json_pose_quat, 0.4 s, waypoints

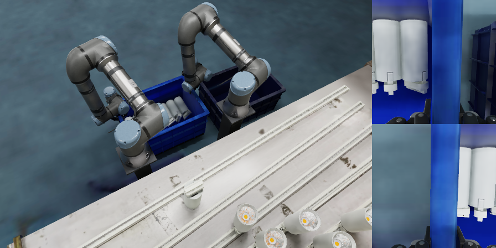R -477 -290 373, 1 0 -100, 2 100 0, 31. L -464 286 371, 1 0 -100, 2 100 0, 31. Camera 570 -327 1803, -47 25 -85, 48 88 0
{"right": {"position": [-0.477, -0.290, 0.373], "rotation": [0.006, 0.011, 1.000, 0.002], "gripper": 0.031}, "left": {"position": [-0.464, 0.286, 0.371], "rotation": [0.006, 0.008, 1.000, 0.001], "gripper": 0.031}}

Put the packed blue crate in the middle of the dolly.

{"right": {"position": [-0.478, -0.289, 0.373], "rotation": [0.005, 0.011, 1.000, 0.002], "gripper": 0.000}, "left": {"position": [-0.464, 0.287, 0.369], "rotation": [0.001, 0.013, 1.000, 0.003], "gripper": 0.000}}
